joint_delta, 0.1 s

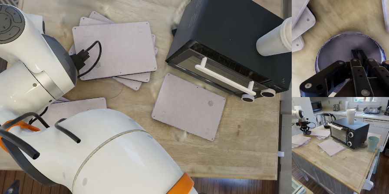R joints 16 45 15 -94 -16 136 -7, 601 331 15, 0 0 -100, -71 71 0, 8. Camera 454 202 735, 7 -26 -96, -3 -97 26

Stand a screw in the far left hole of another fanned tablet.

R498493501495501498499501
